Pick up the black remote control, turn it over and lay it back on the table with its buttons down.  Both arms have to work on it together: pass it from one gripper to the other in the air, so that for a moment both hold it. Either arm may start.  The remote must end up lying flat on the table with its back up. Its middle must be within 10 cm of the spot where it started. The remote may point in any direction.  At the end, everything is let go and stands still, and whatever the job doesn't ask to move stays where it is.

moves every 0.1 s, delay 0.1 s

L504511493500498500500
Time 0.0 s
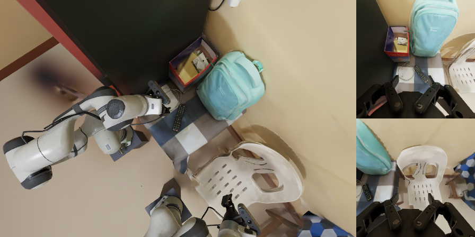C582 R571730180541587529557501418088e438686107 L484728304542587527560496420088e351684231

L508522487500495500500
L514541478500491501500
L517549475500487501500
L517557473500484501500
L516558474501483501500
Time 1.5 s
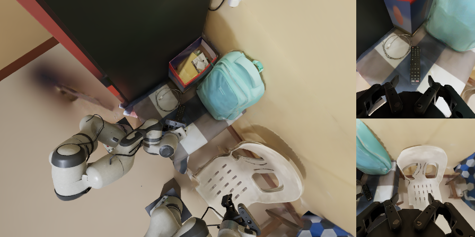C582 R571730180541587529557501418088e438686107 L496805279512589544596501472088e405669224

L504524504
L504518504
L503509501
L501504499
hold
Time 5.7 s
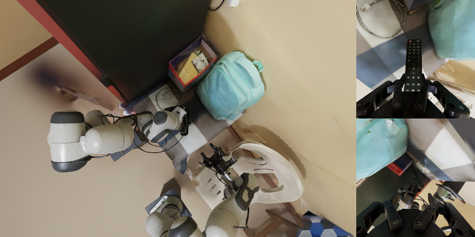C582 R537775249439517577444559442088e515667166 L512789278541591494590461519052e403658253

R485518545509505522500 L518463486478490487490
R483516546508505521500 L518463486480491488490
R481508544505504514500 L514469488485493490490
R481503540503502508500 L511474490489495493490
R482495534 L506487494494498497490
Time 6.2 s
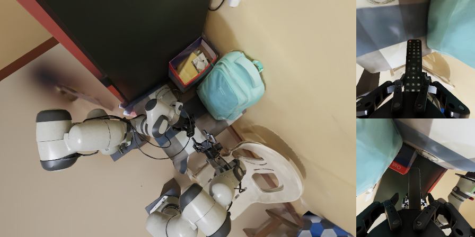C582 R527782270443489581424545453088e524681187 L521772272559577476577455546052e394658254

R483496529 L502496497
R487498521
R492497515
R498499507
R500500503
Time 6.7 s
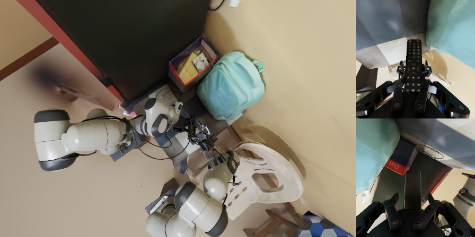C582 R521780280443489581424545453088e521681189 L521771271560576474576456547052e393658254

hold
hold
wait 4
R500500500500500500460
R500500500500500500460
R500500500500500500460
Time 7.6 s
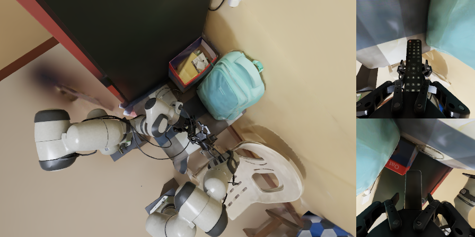C582 R521780280443489581424545453076e521681189 L521771271560576474577456547052e393658254

R500500500500500500460
R500500500500500500460
R500500500500500500460
R500500500500500500460
R500500500500500500460
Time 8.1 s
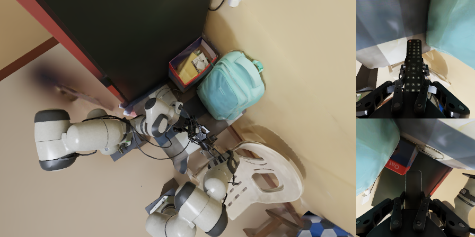C582 R521780280443489582424545453052e521681189 L521771271560576474577456547052e393658254

R500499500500500500460 L500499500500500500537
L500499500500500500536
L500499500500500500536
L499500500500500500529
R501503497499499497490 L494494503500500500519
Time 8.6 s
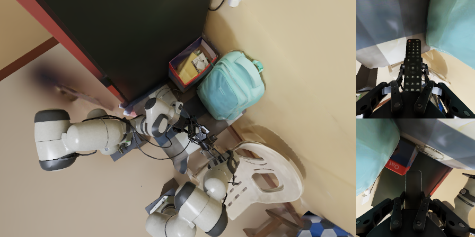C582 R521780280443489582424545453052e521680189 L521771271560576474577456547079e391659253

R501508493498499494490 L489488505500500500510
R496515496496496485490 L483479511501500501500
R490518501494493479490 L480476515503500502500
R486518507491491474490 L480472520504501504500
R487516508491492473490 L481472522504501505500
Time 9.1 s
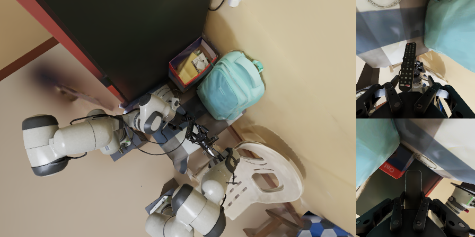C582 R518788280437513576443559443052e516677187 L514760277558578476578455545089e381662247

R490516504492493474490 L482473525504501505500
R491517503492492474490 L484473525505501505500
R492517503491492474490 L485474525505501505500
R493515505491493473490 L485473527505501505500
R492514505492493474490 L487476526503501504500
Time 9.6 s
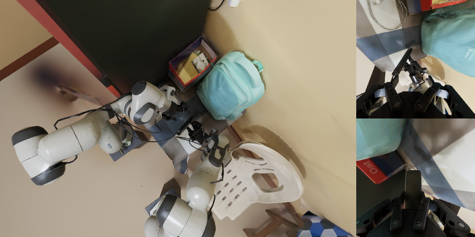C582 R514796283444554563484568428052e504670183 L506746290552584482582458539089e375666239

R493516504492492474490 L488478525503501504500
R494517503491492474490 L492483518502500503500
R495516504491493474490 L494487515502500502500
R494515504491493474490 L497495507
R496516504492493474490 L498499503
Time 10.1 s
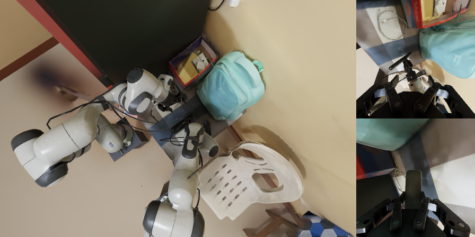C582 R511804285469583546525554420052e494669183 L502738299548586485584460537089e376666238

R498518504491493473490
R497519503491493473490
R497518503492493475490
R499517501492493476490
R502518501492494477490
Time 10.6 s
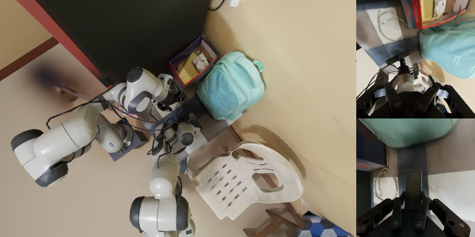C582 R509813287505595532555524420052e479675189 L502739299548586485584460537089e376666238

R501518502493495477490
R500522503495496481490
R503524503496497484490
R504520502497498492490
R503513503
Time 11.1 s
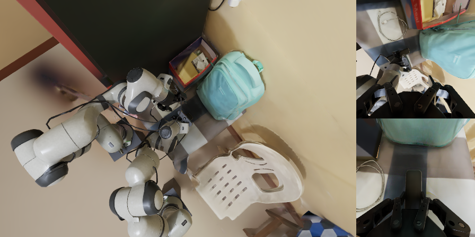C582 R508825287531592525564499423052e459686195 L502739299548587485584460537089e376666238

R501507502
R502506501
R500504500
hold
hold
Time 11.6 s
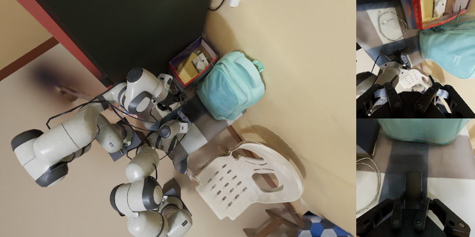C582 R509828288530592525564499423052e458689198 L502739299548587485584460537089e376666238

hold
R500500500500500500536
R500499500500500500536
R500499500500500500536
R500499500500500500529
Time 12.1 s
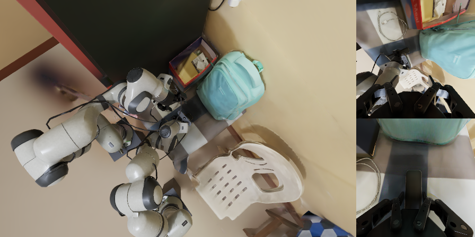C582 R509828288530592525564499423068e458688196 L502739299548587485584460537089e376666238

R498485498500500500520
R496471496500500500512
R490449492
R489437488
R491448489
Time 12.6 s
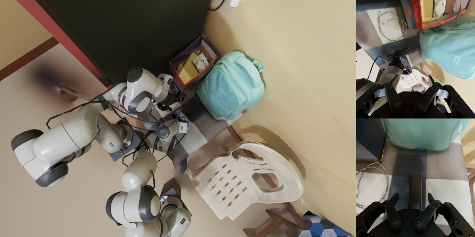C582 R506810287530592526565500424088e456681188 L502739299548587485584460537089e376666238

R494465491
R501487496
R502496498
R500501498
hold
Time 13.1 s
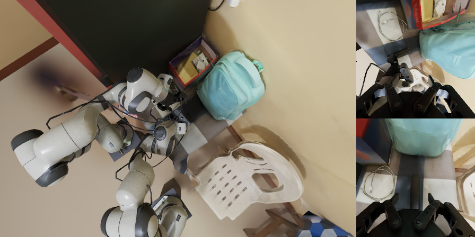C582 R504801284530592525564500423088e456674178 L502739299548586485584460537089e376666238

hold
hold
hold
hold
hold
hold
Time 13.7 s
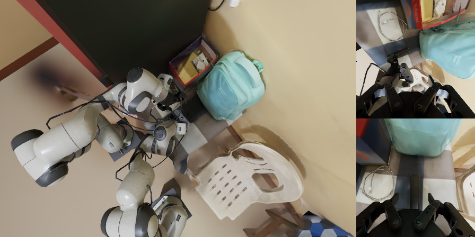C582 R504801284530592525564499423088e456674178 L502739299548586485584460537089e376666238

hold
hold
hold
hold
hold
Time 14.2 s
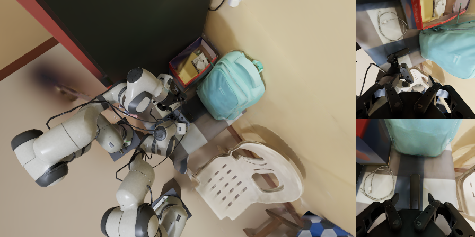C582 R504801284530592525564500423088e456674178 L502739299548586485584460537089e376666237

hold
hold
hold
hold
hold
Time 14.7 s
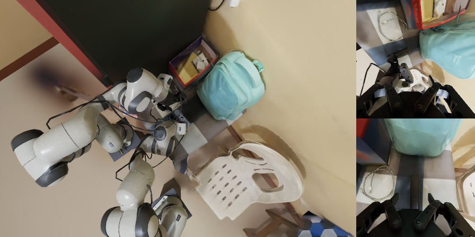C582 R504801284530592525564500423088e456674178 L502739299548586485584460537089e376666237

done
